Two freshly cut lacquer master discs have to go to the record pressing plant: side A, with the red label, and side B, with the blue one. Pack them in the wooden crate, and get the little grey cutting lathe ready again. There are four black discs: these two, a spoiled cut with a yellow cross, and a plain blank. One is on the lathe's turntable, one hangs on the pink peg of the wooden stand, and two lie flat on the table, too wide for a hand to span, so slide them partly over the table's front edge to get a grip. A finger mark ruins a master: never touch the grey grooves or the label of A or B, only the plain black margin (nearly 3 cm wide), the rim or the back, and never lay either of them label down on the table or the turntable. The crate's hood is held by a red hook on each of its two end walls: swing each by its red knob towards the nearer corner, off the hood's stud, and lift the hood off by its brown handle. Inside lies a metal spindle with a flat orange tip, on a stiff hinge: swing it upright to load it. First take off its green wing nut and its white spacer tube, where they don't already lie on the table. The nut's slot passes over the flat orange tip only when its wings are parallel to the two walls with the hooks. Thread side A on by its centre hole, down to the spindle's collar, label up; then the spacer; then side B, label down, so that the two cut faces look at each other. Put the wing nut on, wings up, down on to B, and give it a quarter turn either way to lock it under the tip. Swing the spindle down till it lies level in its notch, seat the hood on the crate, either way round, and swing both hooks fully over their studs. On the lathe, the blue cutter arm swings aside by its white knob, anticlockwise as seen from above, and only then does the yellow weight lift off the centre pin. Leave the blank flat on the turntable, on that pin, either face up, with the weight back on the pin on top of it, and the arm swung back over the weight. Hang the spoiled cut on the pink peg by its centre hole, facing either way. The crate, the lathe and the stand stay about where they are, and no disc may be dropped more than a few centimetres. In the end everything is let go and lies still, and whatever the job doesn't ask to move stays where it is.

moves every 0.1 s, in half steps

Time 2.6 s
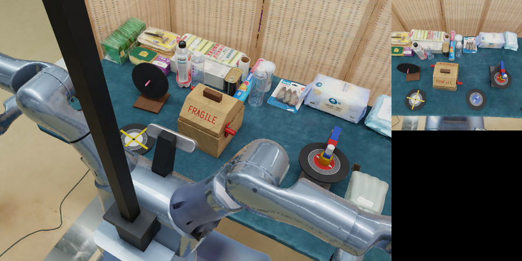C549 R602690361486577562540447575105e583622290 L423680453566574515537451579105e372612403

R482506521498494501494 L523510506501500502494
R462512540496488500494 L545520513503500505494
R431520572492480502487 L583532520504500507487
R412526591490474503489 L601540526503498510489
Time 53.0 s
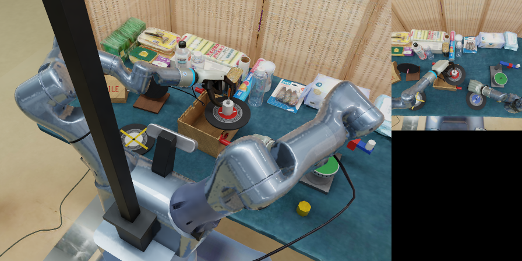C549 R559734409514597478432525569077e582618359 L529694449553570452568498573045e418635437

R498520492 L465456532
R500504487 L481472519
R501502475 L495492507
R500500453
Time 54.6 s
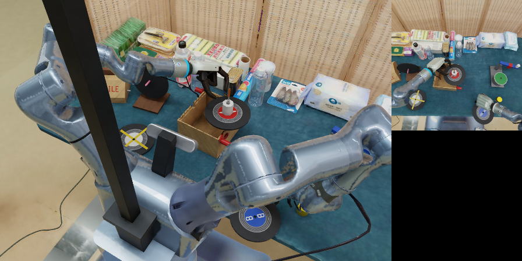C549 R559733382514597479432525569077e590618343 L525690453554570452568498574045e414629438

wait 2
R500474500
R500450500
R481466456514484484496
R460496406526468468500
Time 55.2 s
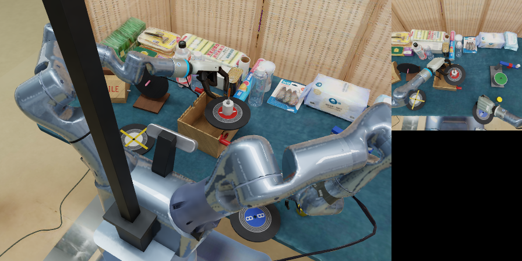C549 R558727377527596489428527564077e591616338 L525690453554570452568498574045e414629438

R443512381524468472500
R446506400526466471500
R454504411525466469492
R460506419524464467492
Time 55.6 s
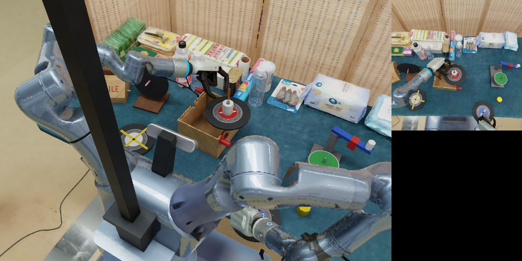C549 R548728356549585517420536548073e591631320 L525690453554570452568498574046e414629438

R469506431523462466492
R472506438522462464495
R478504448520460465494
R481504451518458466500
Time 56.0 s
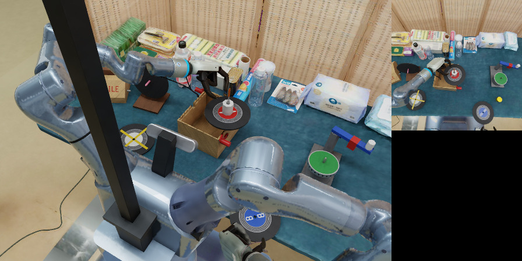C549 R543729344560565546420552531062e587638307 L525690453554570452568498574046e414629438

R489504461517456464494
R491506466517456464495
R496506475516456465494
R497508477515456463500
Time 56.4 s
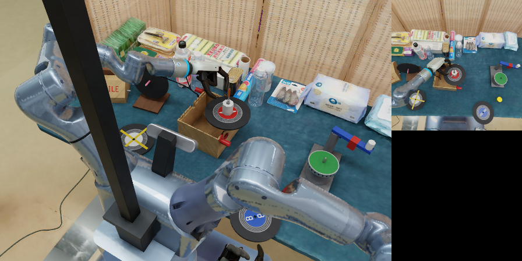C549 R542730338555541573430570513052e585640304 L525690453554570452568498574046e414629438

R502508483515454463494
R509510486514454466500
R515510494512452467494
R518510500512452467500
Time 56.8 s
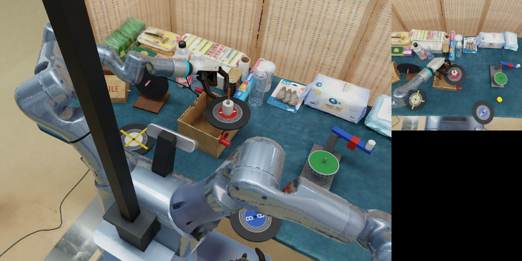C549 R543732336534521592448585500042e586639305 L525690453554570452568498574046e414629438

R522512504514450466495
R523514506514450466500
R528516510513450468500
R531516511512448471500
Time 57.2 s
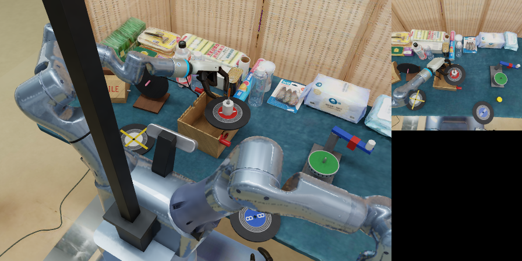C549 R548734338502507600470595494037e588637311 L525690453554570452568498574046e414629438

R535518516514446470500
R538520516514446470500
R540522520513448473500
R539524523512448476500
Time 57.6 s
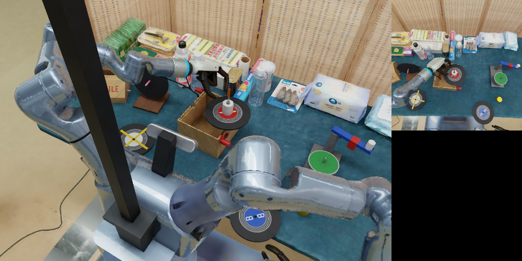C549 R556739341465501594492600496037e590636319 L525690453554570452568498574046e414629438

R527518517509460482500
R517512511507474487500
R505506502504488495500
hold
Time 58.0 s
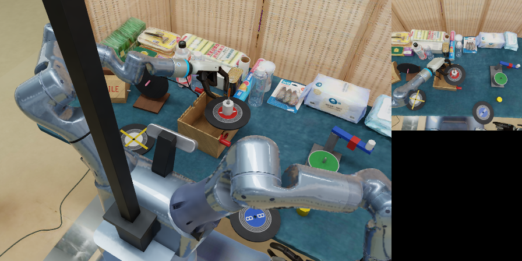C549 R559741343450500587500600500037e590637323 L525690453554570452568498574046e414629438

hold
hold
hold
R490500519
R479500538
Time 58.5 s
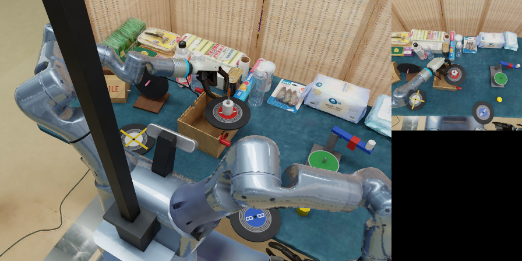C549 R558741344450500587500600500037e590637324 L525690453554570452568498574046e414629438

R474498550
R477498546
R487500527502498499466
R497500508502498499466
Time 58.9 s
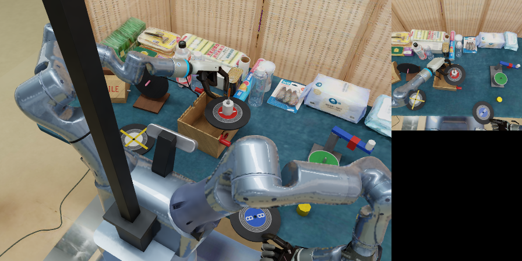C549 R554741353450499587500600501007e590636329 L525690453554570452568498574046e414629438

hold
hold
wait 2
R500490500 L477492490500506491496
R500480500 L454484481498510483500
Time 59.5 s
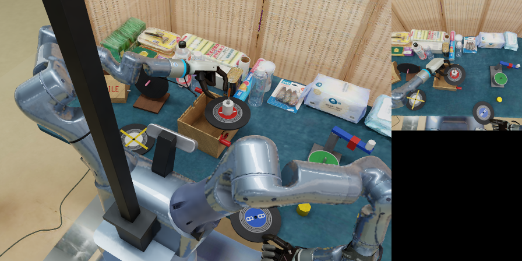C549 R554740352450500586500600501006e591634329 L522688451555567451569495572046e408632434

R499458503 L418490468495518473491
R499444503 L395490458496524466492
R464430521484508517499 L381516453494524463492
R426422540466514534499 L388526450493524461495
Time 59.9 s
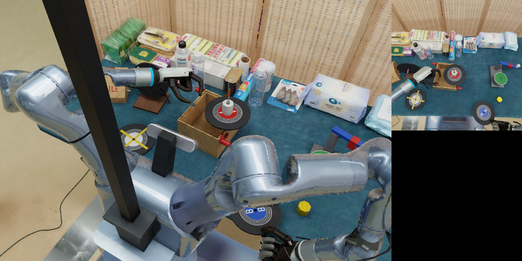C549 R550729355454504589492599491006e591624334 L501689444561552440577480561036e388649412

R404424559466512543499 L388532445492526459500
R407434564468510543499 L387528444491526457500
R404440572468508543499 L409514450492522463500
R404442575470508542499 L432504461496518471500
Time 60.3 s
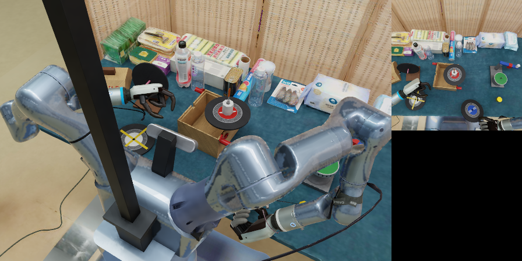C549 R532716369462515591461587470006e585619355 L480696436562534429578464551034e389661400

R405446578473506543499 L469496480499510485500e523518506
R408448579475506542499 L495492491499504494500
R411446585476506542499 L502496499
R411446585476506542499
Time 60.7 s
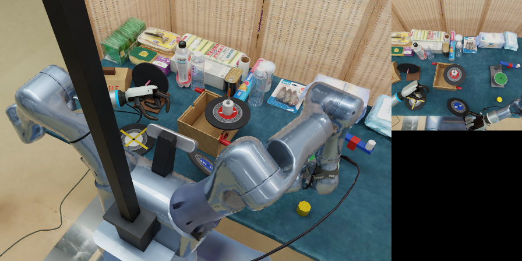C549 R514706386462523590436564457006e575621368 L478696434561530427578461549034e392663401

R416446582479504538499
R419446578480504535499
R440460558487502527499
R460472536491500518499
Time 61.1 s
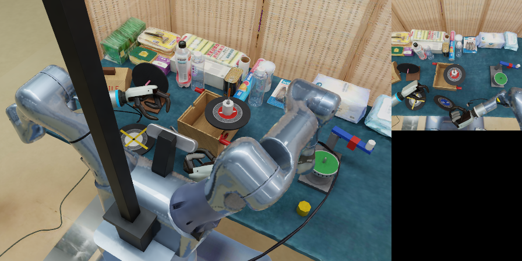C549 R501698400460527588423542452006e568624374 L478696434561530427578461549034e392663401

R481486515496500509499
R492490506
R498496501
R498496501
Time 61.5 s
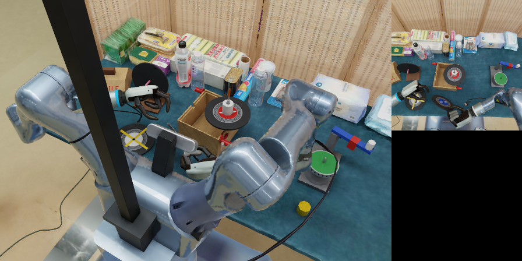C549 R499697401459526587422540452006e567625375 L478695434561530427578461549034e392663401

R497496499
R497496499
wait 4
L508506489
L516512478
L525520462499500498500
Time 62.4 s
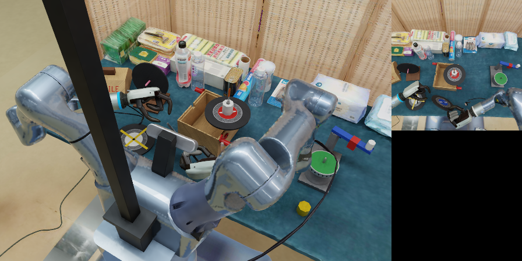C549 R499696401459526587422540452006e567625375 L480697431561530427578460549034e392664399

L530524458496498497500
L527520461
L523514470
L514506484500500500469
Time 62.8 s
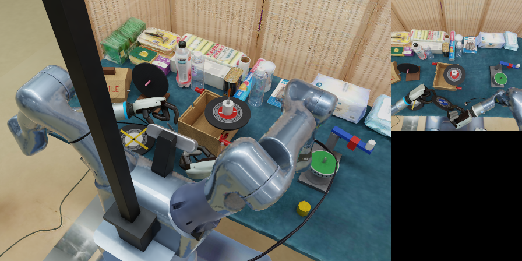C549 R499696401459526587422540452006e567625375 L485700425562528427577460550020e394667394

L507504492500500500469
L501502497
hold
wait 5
R500500500500500500524
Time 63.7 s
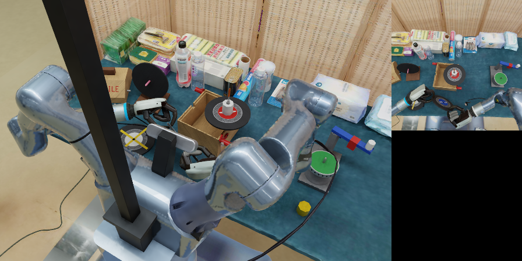C549 R499696401459526587422540452007e567625375 L486700424562528427577460550005e394667393

R500500500500500500524
R501500502500500500513
R501502502499500498505
R506500490
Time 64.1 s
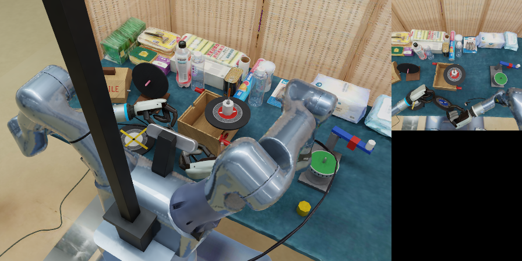C549 R499696401459526587422540452018e568625374 L486701424562529427577460550005e394667393

R510496479
R521490458
R529486442
R564452437
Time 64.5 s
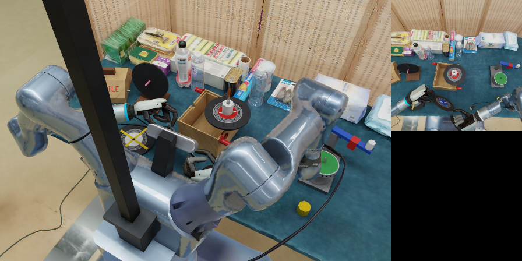C549 R504692392459526587422540451018e572621371 L486701424562529427577460550005e394667393

R596420441
R565442469 L502498508491500505500
R520482492 L501496515481498507500
L502496530467494515500
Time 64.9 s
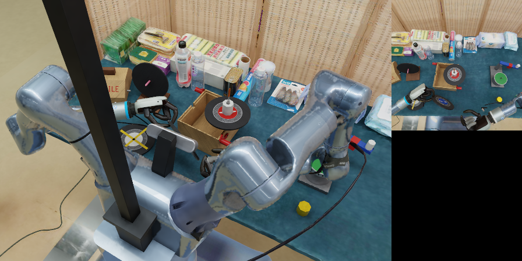C549 R514684386459526587422540452018e577612366 L486699426562522425577469555005e392665395

L504492538451492519500
L506488542449490524500
L508486537450490526500
L509482531451490528500
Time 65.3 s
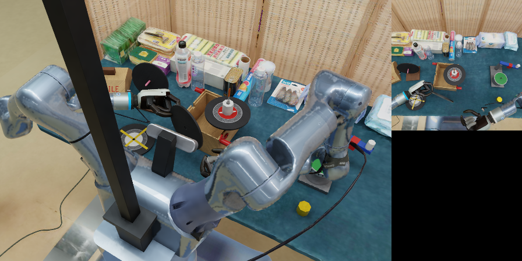C549 R514684386459526587422540452018e577612366 L488695433565503424576500565005e386657401

L509480527449488528500
L514474522452488529500
L515472519453488531500
L518468518454488533500
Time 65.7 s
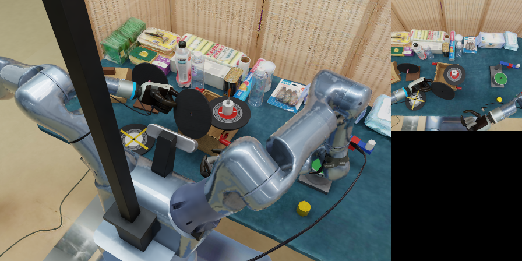C549 R514684386459526587422540452018e577612366 L492687437574486434564545562005e384633417

L522468516456486532500
L525466514457484534500
L527466513457484534500
L532468515458482533500
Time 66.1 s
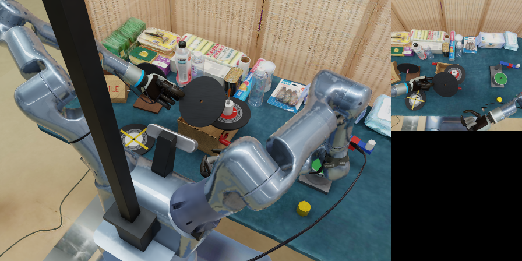C549 R514684386459526587422540452018e577612366 L498680440585483451542578546005e398606430

L538468512458480533500
L544474511459480530500
L547478516461478529500
L552488522461476529500
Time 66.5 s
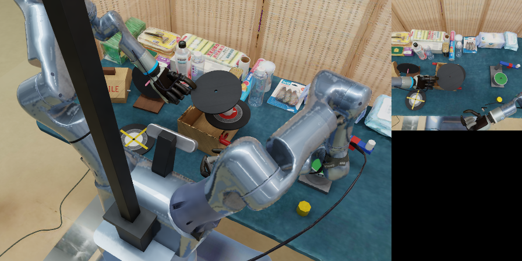C549 R514684386459526587422540452018e577612366 L507675444596490473516596522005e420588432

L559496523461476529500
L550506519470480525500
L539508509478486518500
L518506509488494508500
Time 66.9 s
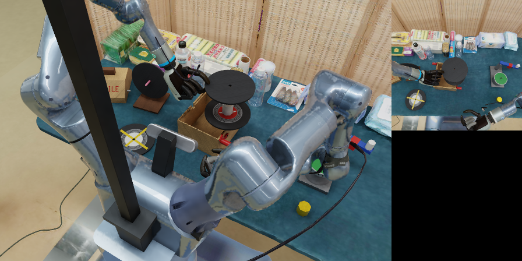C549 R514684386459526587422540452018e577612366 L517676447599501488500600502005e437586432

L505500502
hold
L500500504
L500500504
L500500504
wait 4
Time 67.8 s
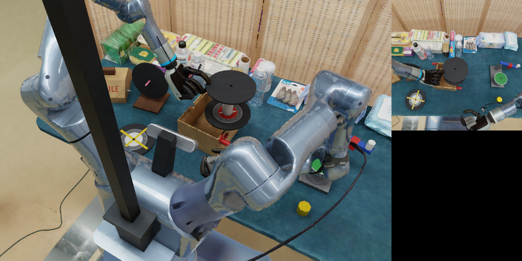C549 R514684386459526587422540452018e577612366 L517676448599501488499600501005e438587433

hold
L497506508
L496512513503500501500
L495518507
L498520501
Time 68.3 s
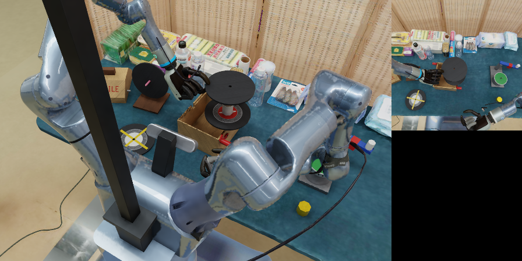C549 R514684386459526587422540452019e577612366 L517679449599501488499600503005e438588433

L498520501
L500520500
L502510499
hold
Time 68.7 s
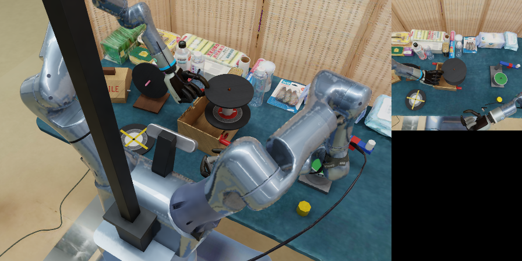C549 R514684386459526587422540452019e577612366 L516682450599502488499600503005e438590434

hold
hold
L502514499
L502528499
L500546500
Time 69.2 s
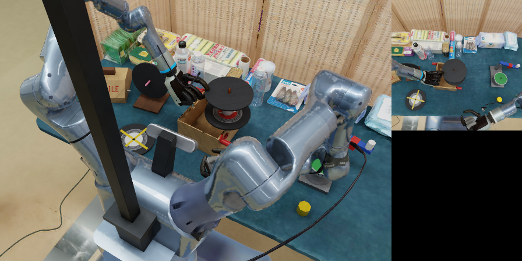C549 R514684386459526587422540452019e577612366 L516686449599501488499600503005e439593435

L502554499
L500546500
L502532499
L501514502499500498525
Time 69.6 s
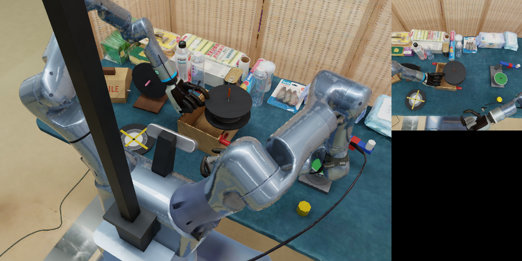C549 R514684386459526587422540452019e577612366 L516694450599501488499600503006e440599438

L500504500497500499525
L500500500500500500514
L500502496500500500505
hold
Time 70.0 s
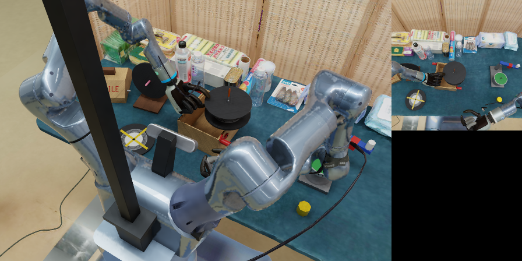C549 R514684386459526587422540452019e577612366 L516694450599501488499600503018e439600438

hold
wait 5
L488498502
L477498503
L453500509
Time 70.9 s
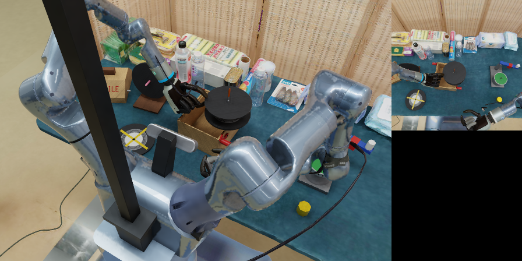C549 R514684386459526587422540452019e577612366 L513694450599501488500600503018e437599438

L435500509
L401512509512520505500
L378524505522542509500
L366528511527548509505
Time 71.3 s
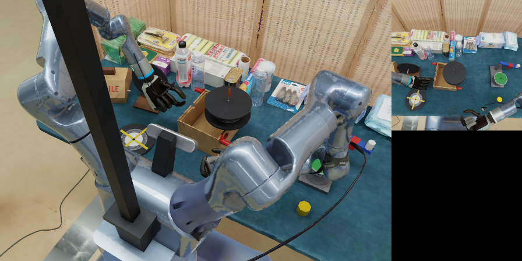C549 R514684386459526587422540452019e577612366 L493697451594506467499599515019e427599438

L366528511529548508505
L368524515532544506505
L369522516534542505505
L369522521539540505505
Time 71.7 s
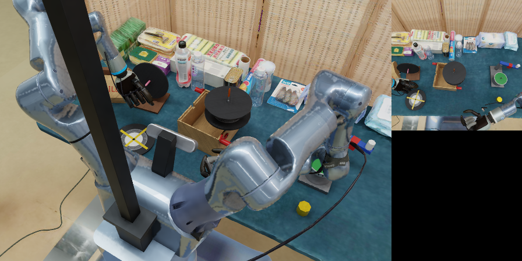C549 R514684386459526587422540452019e577612366 L465702453577521440505592539021e414599436

L372522522539538502505
L372522526544532498505
L371524529546526497505
L371528529549516495506
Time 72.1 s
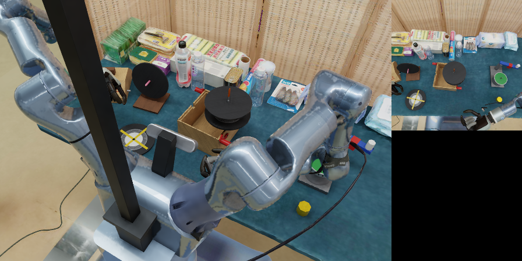C549 R514684386459526587422540452019e577612366 L438707458561542432520574564024e396601427

L373528530552510491505e380542411
L376536526554498492505
L377544523556490491505
L385552512553478493505
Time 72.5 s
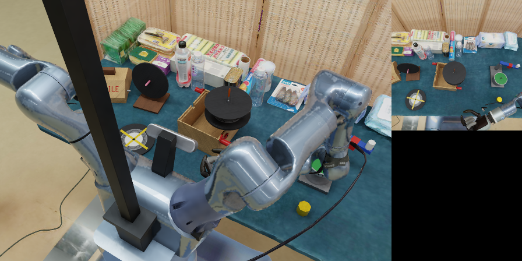C549 R514684386459526587422540452019e577612366 L413715463561564453524541588026e374616403

L387558509552470496500
L397564502550464501500
L401570495547460505500
L426556491533466503500
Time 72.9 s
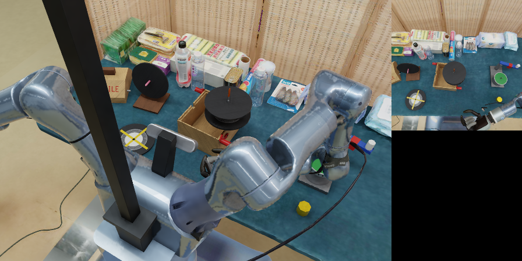C549 R514684386459526587422540452019e577612366 L391728464564576493502507600027e372643375

L452540491521474501500
L484516499512490501500
L498508496
hold
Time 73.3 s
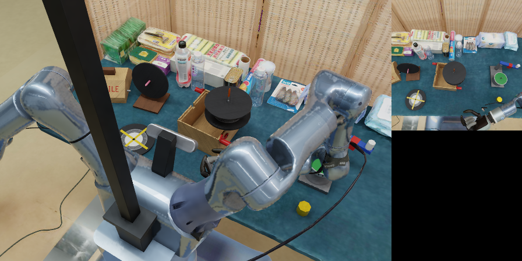C549 R514684386459526587422540452019e577612366 L386731463564577504494500600027e377652368

hold
hold
hold
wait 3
L511516499
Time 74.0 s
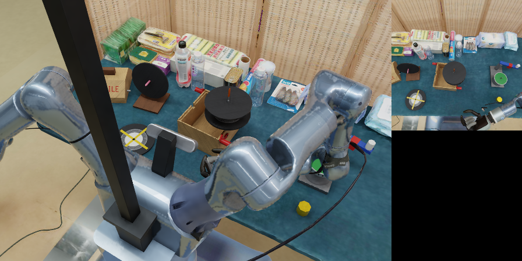C549 R514684386459526587422540452019e577612366 L387732463564577504494500600027e378653368

L524534499501500497500
L535538502
L536534504
L521518505502500499470
